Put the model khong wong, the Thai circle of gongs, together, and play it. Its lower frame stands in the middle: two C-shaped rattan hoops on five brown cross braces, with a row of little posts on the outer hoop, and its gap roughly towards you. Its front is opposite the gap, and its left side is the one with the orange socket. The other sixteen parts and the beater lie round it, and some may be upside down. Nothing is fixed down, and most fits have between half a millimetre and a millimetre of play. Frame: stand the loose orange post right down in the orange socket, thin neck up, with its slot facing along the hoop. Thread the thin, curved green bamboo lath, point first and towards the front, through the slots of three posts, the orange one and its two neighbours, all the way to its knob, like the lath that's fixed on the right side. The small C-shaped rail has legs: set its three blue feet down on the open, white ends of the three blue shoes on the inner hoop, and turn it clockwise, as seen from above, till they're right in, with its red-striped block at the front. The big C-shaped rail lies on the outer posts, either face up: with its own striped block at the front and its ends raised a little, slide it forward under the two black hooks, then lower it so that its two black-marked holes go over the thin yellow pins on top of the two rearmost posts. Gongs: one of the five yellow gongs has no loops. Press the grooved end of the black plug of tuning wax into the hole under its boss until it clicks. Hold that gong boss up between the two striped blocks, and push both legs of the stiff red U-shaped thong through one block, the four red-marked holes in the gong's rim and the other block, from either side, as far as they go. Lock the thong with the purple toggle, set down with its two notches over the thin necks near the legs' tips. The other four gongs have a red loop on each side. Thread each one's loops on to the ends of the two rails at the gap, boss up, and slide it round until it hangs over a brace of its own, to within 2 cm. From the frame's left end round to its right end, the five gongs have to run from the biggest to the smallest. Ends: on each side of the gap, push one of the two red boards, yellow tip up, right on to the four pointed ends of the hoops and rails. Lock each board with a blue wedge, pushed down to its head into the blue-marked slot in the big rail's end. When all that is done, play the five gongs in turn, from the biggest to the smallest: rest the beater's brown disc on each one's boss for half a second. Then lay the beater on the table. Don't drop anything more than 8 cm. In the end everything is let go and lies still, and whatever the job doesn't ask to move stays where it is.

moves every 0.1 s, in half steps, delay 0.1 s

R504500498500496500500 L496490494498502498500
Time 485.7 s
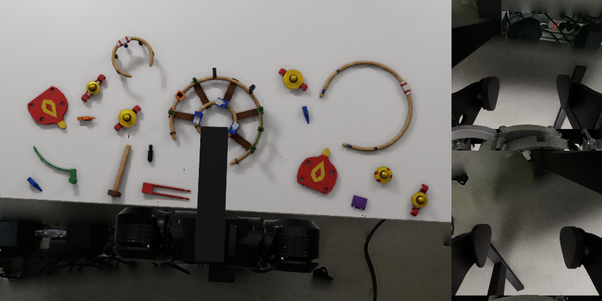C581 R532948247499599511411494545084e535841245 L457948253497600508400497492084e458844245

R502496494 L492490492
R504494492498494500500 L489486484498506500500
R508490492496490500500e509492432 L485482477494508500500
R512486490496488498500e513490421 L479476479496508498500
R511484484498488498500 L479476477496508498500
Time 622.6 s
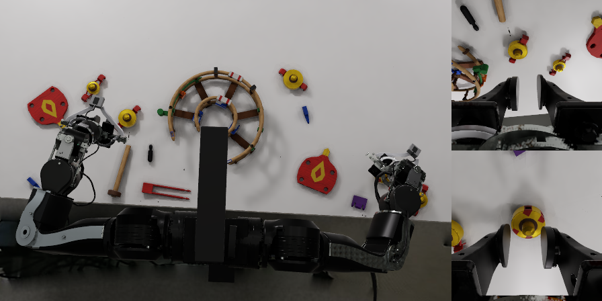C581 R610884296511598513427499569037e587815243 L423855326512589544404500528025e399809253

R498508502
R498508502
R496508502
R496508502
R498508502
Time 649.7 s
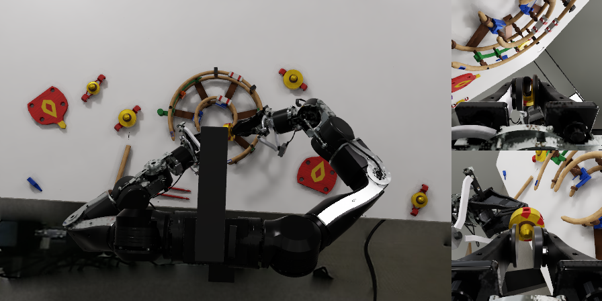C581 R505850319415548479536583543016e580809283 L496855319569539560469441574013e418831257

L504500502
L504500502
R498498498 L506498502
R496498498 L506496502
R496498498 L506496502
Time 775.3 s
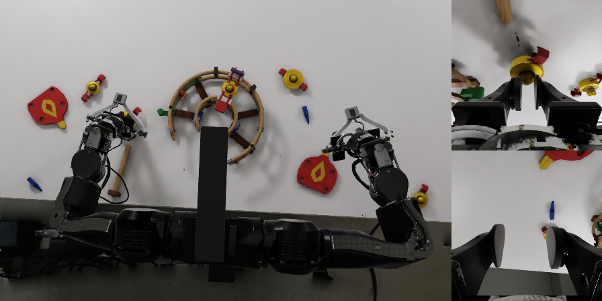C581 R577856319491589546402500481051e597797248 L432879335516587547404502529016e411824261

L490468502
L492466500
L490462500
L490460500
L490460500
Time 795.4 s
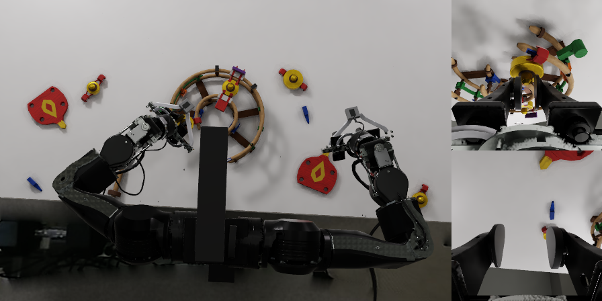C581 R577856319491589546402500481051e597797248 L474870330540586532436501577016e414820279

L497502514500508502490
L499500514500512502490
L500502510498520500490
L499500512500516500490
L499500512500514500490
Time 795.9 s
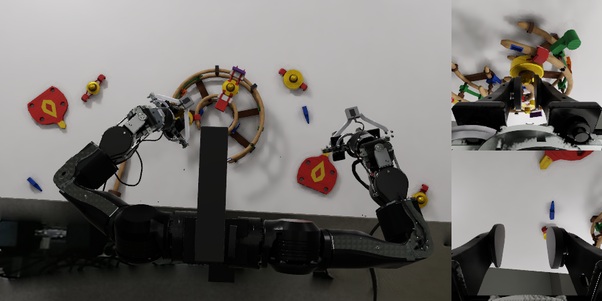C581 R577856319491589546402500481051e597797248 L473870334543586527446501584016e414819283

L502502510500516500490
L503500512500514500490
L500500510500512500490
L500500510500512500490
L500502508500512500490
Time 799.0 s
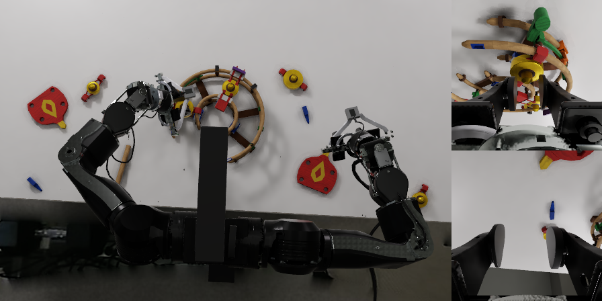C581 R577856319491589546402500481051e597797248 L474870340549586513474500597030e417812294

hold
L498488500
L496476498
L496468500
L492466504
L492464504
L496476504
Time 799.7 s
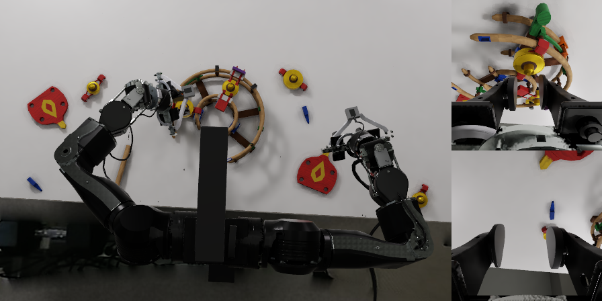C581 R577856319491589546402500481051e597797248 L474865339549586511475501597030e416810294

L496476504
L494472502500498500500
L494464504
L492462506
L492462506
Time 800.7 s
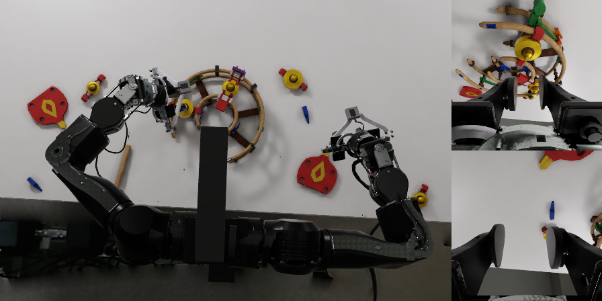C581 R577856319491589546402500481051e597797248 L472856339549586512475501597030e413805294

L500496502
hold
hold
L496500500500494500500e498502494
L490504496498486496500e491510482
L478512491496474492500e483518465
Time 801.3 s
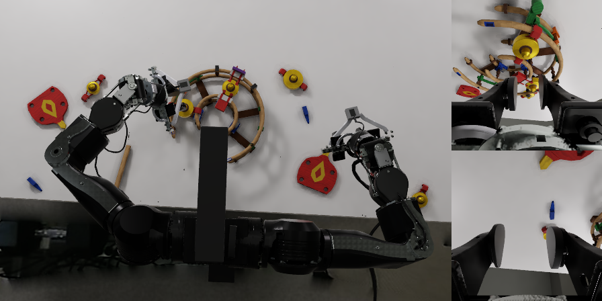C581 R577856319491589546402500481051e597797248 L472855340550585515470500595030e411806291

L459522482492462490500e476526445
L439524477490454490500e469526429
L421526471490446494500e465520417
L402526466488442499500e462510412
L392522458488442503500e464500407
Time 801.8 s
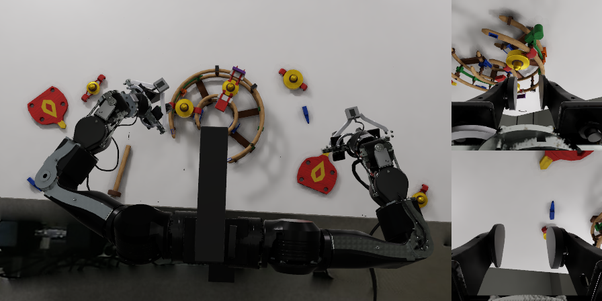C581 R577856319491589546402500481051e597797248 L457857338546583531434508575030e405809278

L382516457490442506500e464488409
L384508453490446510500e467478417
L392500454493452514500e471470427
L406494458495462514500e476466441
L424492463495470512500e482468455
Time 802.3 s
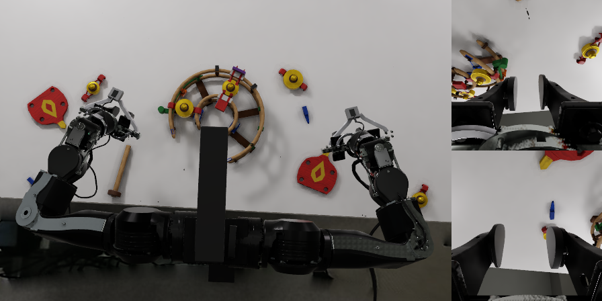C581 R577856319491589546402500481051e597797248 L431857330522587544408504538030e399806261

L443492470495478512500e487472469
L467496479496488508500e491482480
L487502487e496492490
L498504492
L502504496
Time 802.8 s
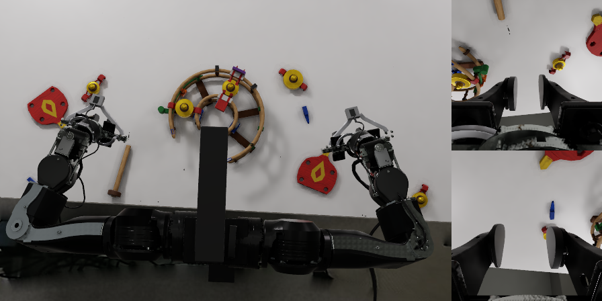C581 R577856319491589546402500481051e597797248 L423855327512589544404499528030e396802255

hold
hold
R492504504500498502500e498508506
R471514513500494508500e491522514
R437526527501488516500e481544529
R396534542503480524500e468562547
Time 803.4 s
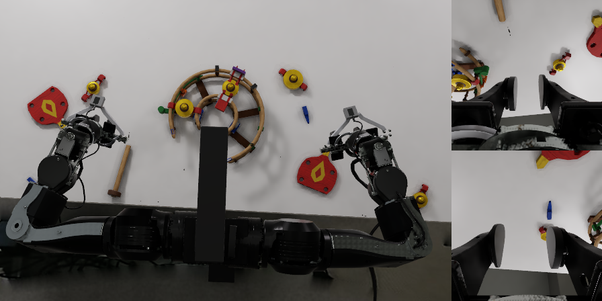C581 R573858321486588545403496478051e594801252 L423855326512589544404499528030e396802255

R358530558505472528500e455572570
R323520571507462530500e442574591
R291502579511452530500e427566613
R271480578513442527500e411552628
R263458568517434521500e400530638
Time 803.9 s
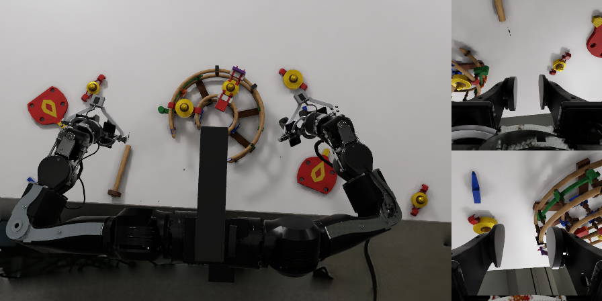C581 R532864334453580537419476447051e581813271 L423855326512589544404499528030e396802255

R266442556523430513500e392506641
R279432539526428503500e387482633
R305428524528432497500e389464619
R334432511528438493500e396454598
R370442501526448489500e409452576
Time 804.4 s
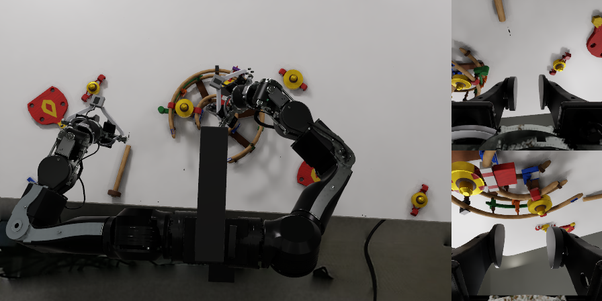C581 R484852340435574517461487409051e559813297 L423855326512589544404499528030e396802255

R406456498520462489500e430458555
R442472498514476491500e455470532
R474486501508490496500e479484515
R494496502
hold
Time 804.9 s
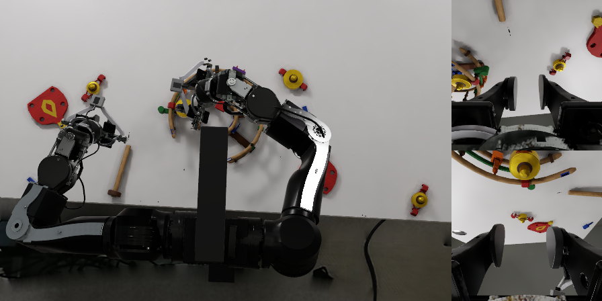C581 R471846339436576513478498402051e547808306 L423855326512589544404499528030e396802255

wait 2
R498524506e494510496
R496580508e483532485
R498628498e473550473
R501626476492498498500e477550471
R499570474492498498500e487528483
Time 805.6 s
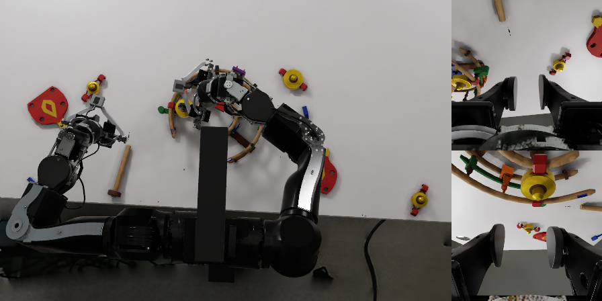C581 R472864341437576514478500402051e545811304 L423855326512589544404499528030e396802255

R495522486
R494500498
R496498498
hold
hold
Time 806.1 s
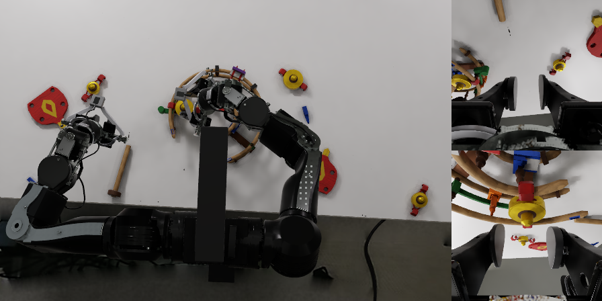C581 R472867339437577513478498402051e544814302 L423855326512589544404499528030e396802255

R498500500500500502509
R498500500500500502509
R500500498500500500505
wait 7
R496512500
R494524500
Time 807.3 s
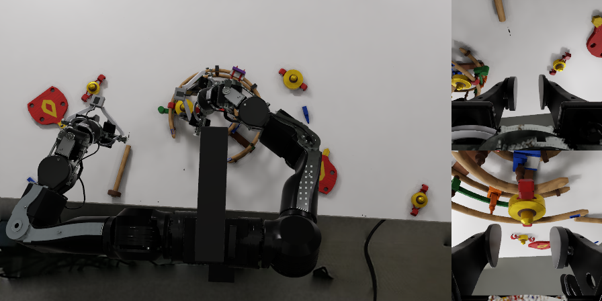C581 R472866340437576513479499402059e543815302 L423855326512589544404499528030e396802255

R494532498
R494536494
R492536494
R494532494
R498518504498512500500
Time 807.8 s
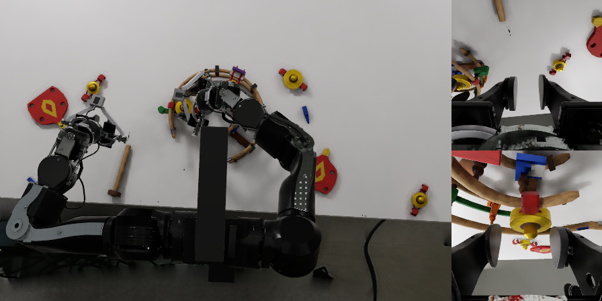C581 R470873341437576514478500402059e540816301 L423855326512589544404499528030e396802255

R505508516498526500500
R509502520498532500500
R509502520498530502500
R511502520498530502500
R517504521498532500500
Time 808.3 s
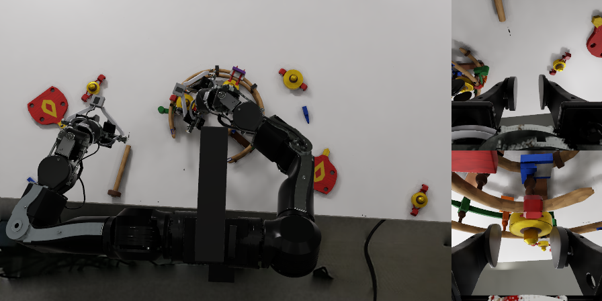C581 R471874346441576529455499411059e540818299 L423855326512589544404499528030e396802255

R519504519498532500500
R519506517498532500500
R521506517498530498500
R519504515498528498500
R512504509498518500500
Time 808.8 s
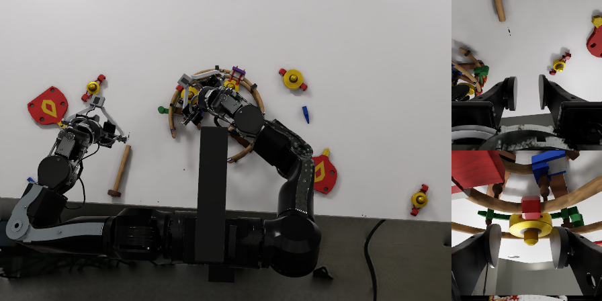C581 R475874351451576543433499426059e540821297 L423855326512589544404499528030e396802255

R510504506498516502500
R512504507498520500500
R514504507498520500500
R512502507500518500500
R512504505500518500500
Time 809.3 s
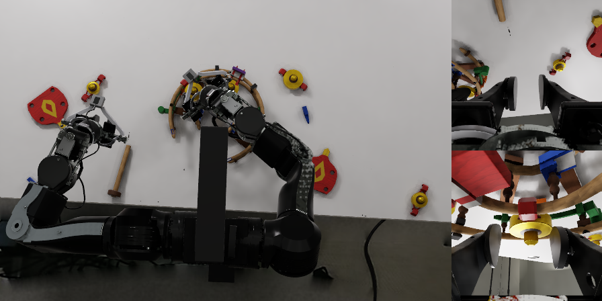C581 R478874354458576550423498437059e540822296 L423855326512589544404499528030e396802255

R512504505500516498500
R510504504498514498500
R506502502498508498500e502494506
R506502502500508500500e504494506
R506502502500508500500
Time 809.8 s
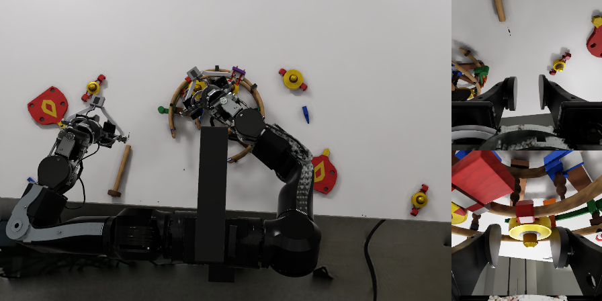C581 R480875354464577553416498446059e540822295 L423855326512589544404499528030e396802255

R510500508500510500500
R508500504500510500500
R508500504500510500500
R506500502500508500500
R504502502500506500500
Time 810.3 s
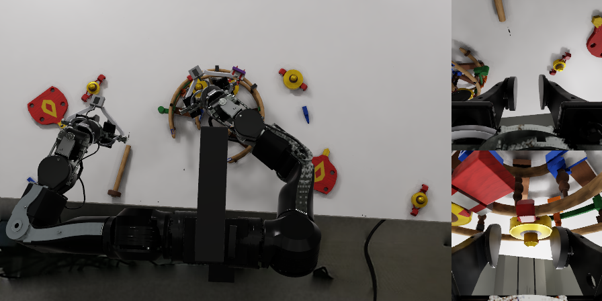C581 R482874356468576556412498452059e540822295 L423855326512589544404499528030e396802255

R504502502498506500500
R506502502498508500500
R506502502500508500500
R506502500500508500500
R506504500500508500500
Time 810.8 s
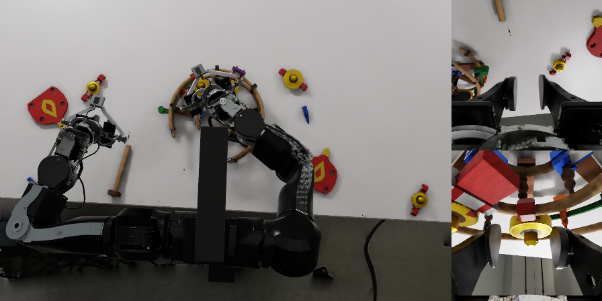C581 R483874357471576558409498458059e540823295 L423855326512589544404499528030e396802255

R506504502500508500500e502494506
R506502502498508500500e502494506
R506502500498506498500
R506498506500506498500
hold
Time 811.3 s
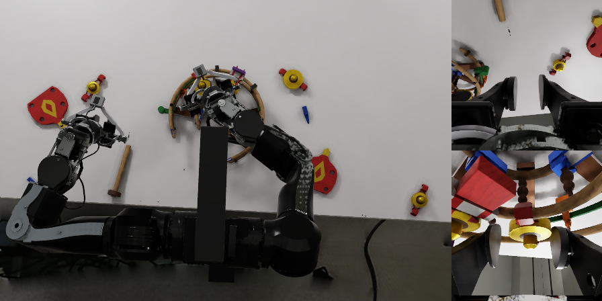C581 R484875357475577559407498463059e540822295 L423855326512589544404499528030e396802255

hold
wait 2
R500488498500498500500
R500476496502496500500
R498468496502492500500
R502470498502492500500
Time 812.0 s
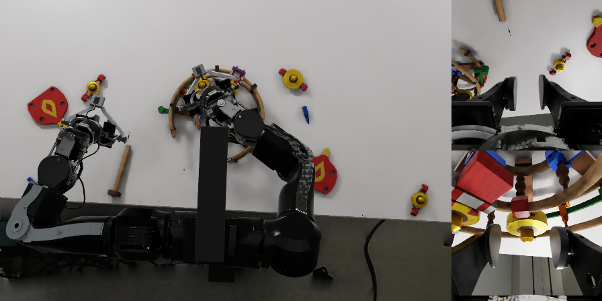C581 R484871356473577558408498461059e541822296 L423855326512589544404499528030e396802255

R504472500502492498500
R502472496502494498478
R502470496502496500478
R502468496502496500488
R506468496
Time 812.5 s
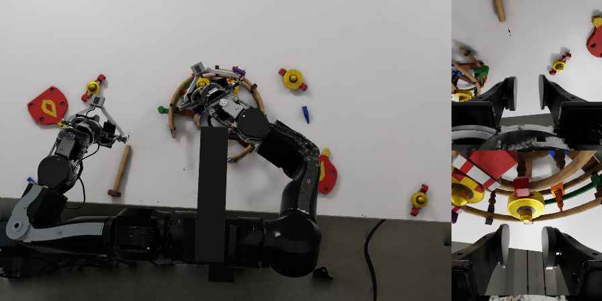C581 R484864355472576558409499457038e544819297 L423855326512589544404499528030e396802255

R504468498
R502478498
R502490500
hold
hold
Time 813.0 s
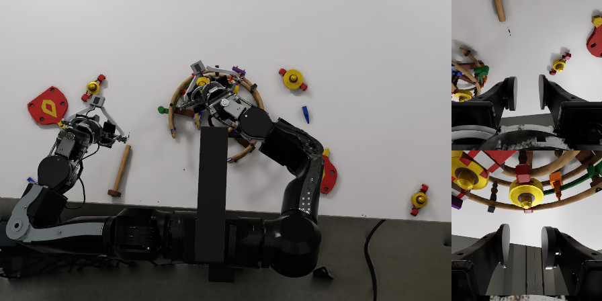C581 R484860355471576559410499457038e547818298 L423855326512589544404499528030e396802255

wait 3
R514502503e512498497
R553508518e538496492
R608510536504502500500e573490483
R662506547508506500500e605480472
R700500544510508502500e624470457
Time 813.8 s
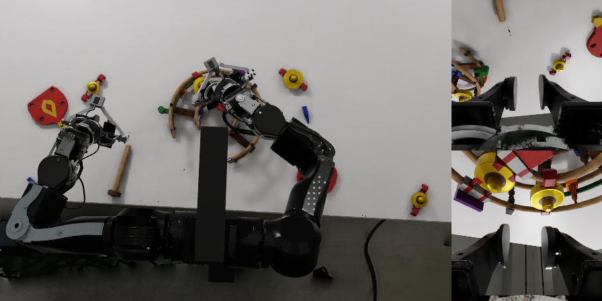C581 R499860359469574559411499455038e557815295 L423855326512589544404499528030e396802255

R716484535512510503500e628458445
R713470523514512503500e617452437
R691460510514512503500e599450438
R652460500510510502500e576456445
R600472496506506500500e546470462
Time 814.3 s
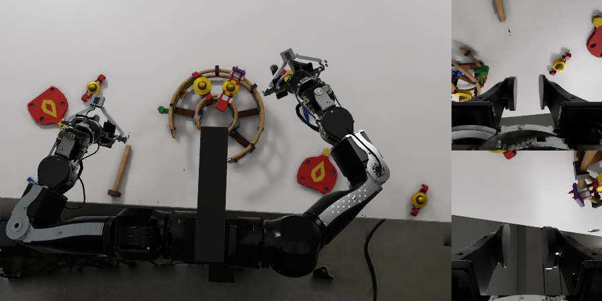C581 R542852365469565569409499460038e580807285 L423855326512589544404499528030e396802255

R546488496e521488481
R512500497
R500506498
R498504498
R498504498
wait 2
R500514502e496506500
R502544510502502502500e484520507
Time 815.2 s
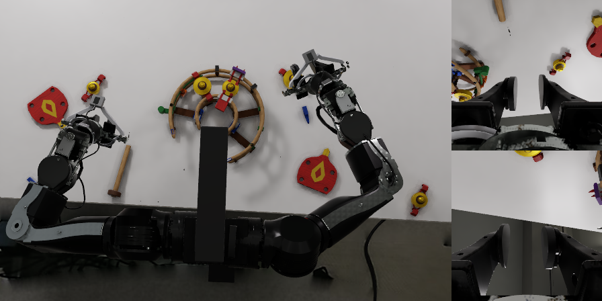C581 R548851365470564571408499461038e583805281 L423855326512589544404499528030e396802255

R503586512e468534511
R500620502e457546514
R493632486494498498500e450550512
R489616478494498498500e454544508
R489580480e468530505
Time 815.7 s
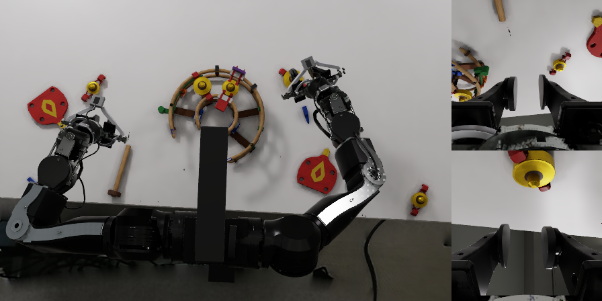C581 R549875365470563572408499462038e577812283 L423855326512589544404499528030e396802255

R492538488e484514503
R496512496
hold
hold
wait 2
R498504502
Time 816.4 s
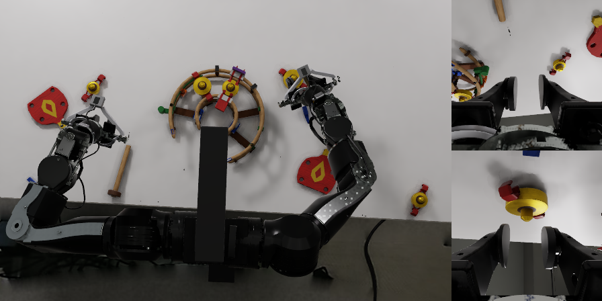C581 R548879364470564570408499462038e574815284 L423855326512589544404499528030e396802255

R498508504
R498510504500498500500
R496510504
R498508504
R498508504
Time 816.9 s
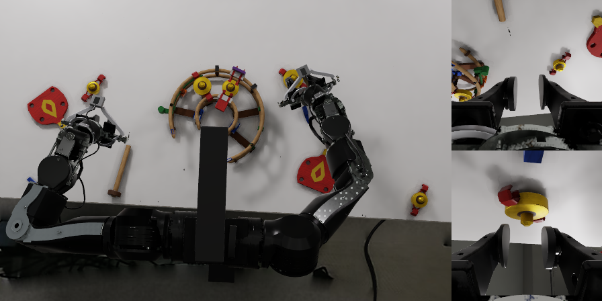C581 R548881365469564570408498461038e572816285 L423855326512589544404499528030e396802255

R498506504
R498506502500498498500
R498504502
R500504502
R498504504
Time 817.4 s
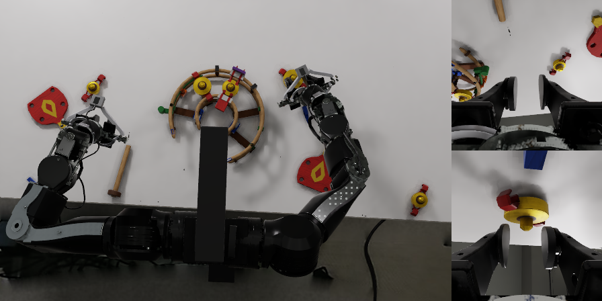C581 R547882365469564570408499460038e570816286 L423855326512589544404499528030e396802255

R498504502
R498504502
R498504502
R498506502
R498504502500498500500
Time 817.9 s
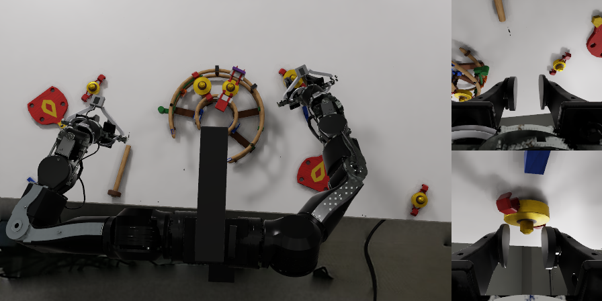C581 R547884365469564570408499460038e569817287 L423855326512589544404499528030e396802255

R498504502
R500504504
R498504504
hold
hold
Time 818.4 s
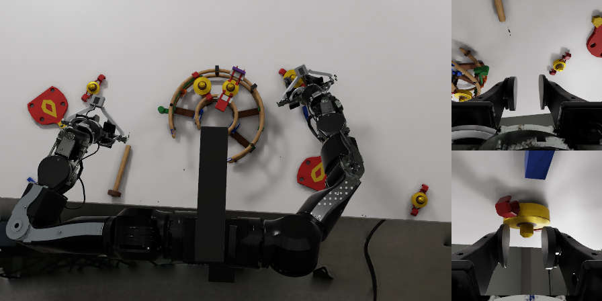C581 R547885366469564570408499460038e568817288 L423855326512589544404499528030e396802255

R500498500500498500462
R500498500500498500462
R502500500500500500476
R502500500500500500484
R504500500500500500484
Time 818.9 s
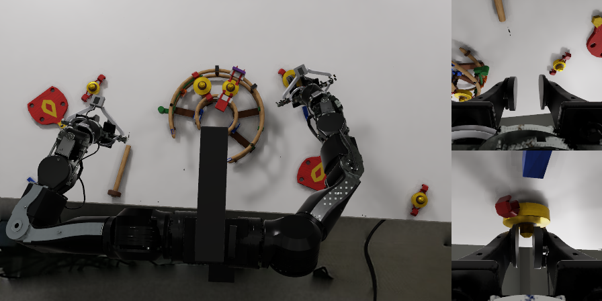C581 R546885366468564570409499459016e568817288 L423855326512589544404499528030e396802255

R502500500500500500484
hold
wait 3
R502488498
R504476496
R504468494
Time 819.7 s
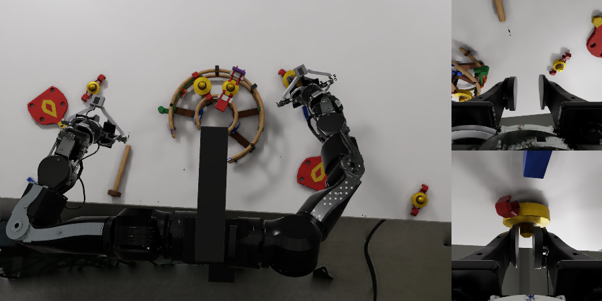C581 R546884365468566568409499458016e569816287 L423855326512589544404499528030e396802255

R506464496
R504464496
R504464496
R504464496
R504464498
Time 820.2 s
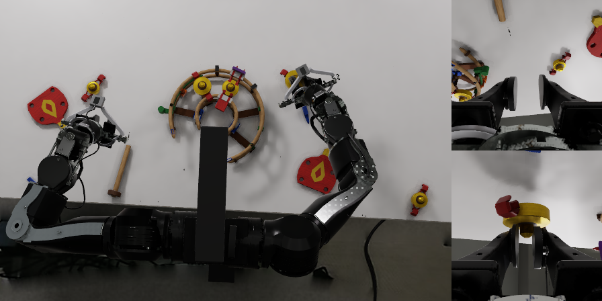C581 R548877363468566568409499458016e575814284 L423855326512589544404499528030e396802255

R502464498
R500462500
R500460502
R502458504
R502456504
